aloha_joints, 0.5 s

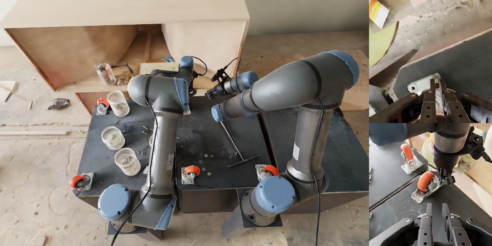R joints -71 -115 -124 7 111 -24, 597 -118 225, 44 52 -73, 76 -65 -1, 18. L joints -101 -149 -67 -54 90 10, 737 -5 35, 0 1 -100, -38 -92 -1, 9. Camera -184 28 1089, 56 0 -83, -4 -100 -2
[-1.767, -2.597, -1.170, -0.940, 1.577, 0.177, 0.10, -1.236, -2.014, -2.157, 0.131, 1.929, -0.426, 0.20]

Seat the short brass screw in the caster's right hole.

[-1.766, -2.606, -1.171, -0.931, 1.576, 0.178, 0.00, -1.236, -2.014, -2.157, 0.131, 1.929, -0.426, 0.19]
